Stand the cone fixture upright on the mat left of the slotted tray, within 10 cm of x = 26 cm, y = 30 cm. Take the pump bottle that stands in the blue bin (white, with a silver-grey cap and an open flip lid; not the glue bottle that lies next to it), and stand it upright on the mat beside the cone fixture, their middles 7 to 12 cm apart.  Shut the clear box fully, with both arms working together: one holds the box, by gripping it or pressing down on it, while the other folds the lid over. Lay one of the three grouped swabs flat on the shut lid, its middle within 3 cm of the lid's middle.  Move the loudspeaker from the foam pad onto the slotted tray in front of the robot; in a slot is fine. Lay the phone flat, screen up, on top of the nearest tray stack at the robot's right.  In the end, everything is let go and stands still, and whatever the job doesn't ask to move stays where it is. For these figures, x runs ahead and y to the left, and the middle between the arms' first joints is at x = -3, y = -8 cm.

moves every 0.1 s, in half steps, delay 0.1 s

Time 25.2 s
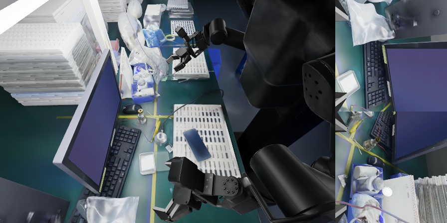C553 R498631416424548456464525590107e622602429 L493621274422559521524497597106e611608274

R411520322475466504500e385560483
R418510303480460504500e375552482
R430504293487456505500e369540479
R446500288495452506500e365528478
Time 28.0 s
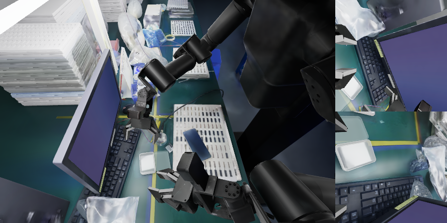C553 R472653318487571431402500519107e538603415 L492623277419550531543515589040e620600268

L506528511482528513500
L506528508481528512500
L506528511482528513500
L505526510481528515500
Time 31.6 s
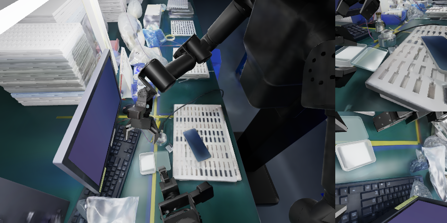C553 R472653318487571431402500519107e538603415 L495661296471555579519584449037e574595247

L500512503500502500500
L500512503
L499506501
hold
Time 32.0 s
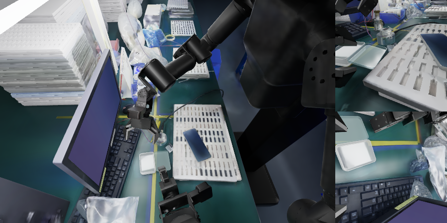C553 R472653318487571431402500519107e538603415 L495664297472555579519584449037e573595247

hold
hold
R499504499500496500460 L499500501
R498508496500494500460 L497502503
R498510496501494501460 L497502503
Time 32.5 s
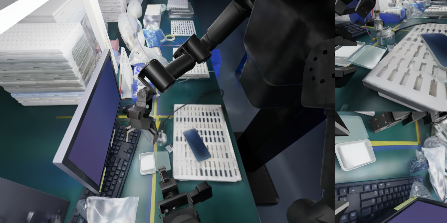C553 R472654318487571430401499517089e537603415 L495664297472554579519584449037e573595247

R501510496501494501460 L499502501
R500506497503494500460e480484506
R500506497503494500463e476482508 L499502501
R492506500503494503478
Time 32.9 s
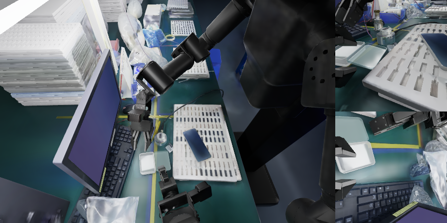C553 R472655316491571430401500513032e535601415 L495664297472554579519584449037e572595248

R496510499501494501491 L499502501
R500512497501494501500 L499504501
R500510494501494501500 L499504501
R498510496501494501500e482484499 L500502503
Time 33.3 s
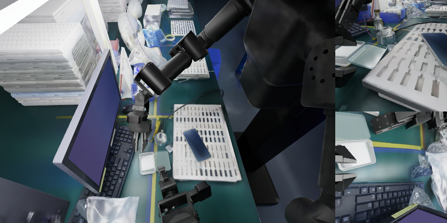C553 R472656315492572431400498509018e532599414 L495664297472554579519584449037e572595248

R498508496501492501500e479482499 L499502501
R493510502503492503500
R497512500503494500500 L500502503
R500510497503494500500 L500502503
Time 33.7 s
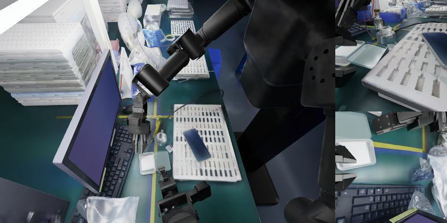C553 R471658314495572431400497504018e530597414 L495665298472554579519584449037e572595248

R500508494501494501500 L500504503
R498508496501494501500 L499504501
R498510496501492501500e483482492
R498510496501492501500e480480492 L499502501
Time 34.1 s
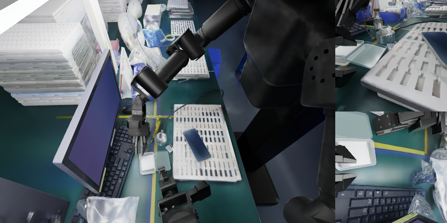C553 R472660313498573431400497500018e528595412 L495665298472554579519584449037e572596248

R494510500503494503500
R497510497503494503500 L499504501
R498510496503492500500
R498510496503492500500 L500504500
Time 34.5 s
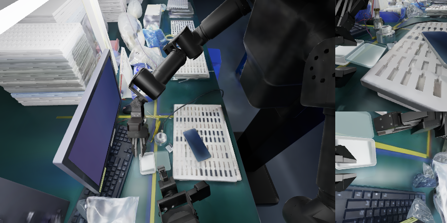C553 R471661312500573432400495495018e526593410 L495666298472554579519584449037e571596249

R497510497501494501500
R499508499 L500502500
R500510500 L499502501
R500510500e490490496 L499504501
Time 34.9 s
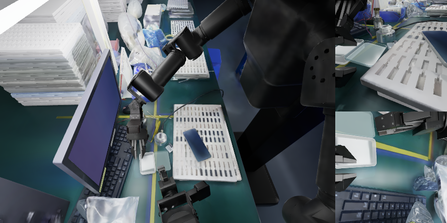C553 R471663311502574433400495491018e525592407 L495666298472554579519584449037e571596249

R500512500501498501500e490488496 L500504500
R496512504 L500504500
R499508501
R500508500
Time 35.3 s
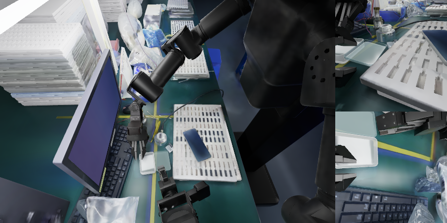C553 R471665311502574433401495490018e524590406 L495667298472554579519584449037e571596249

R500510500 L500502500
R500512503 L500504500
R501514501 L500504500
R501514501
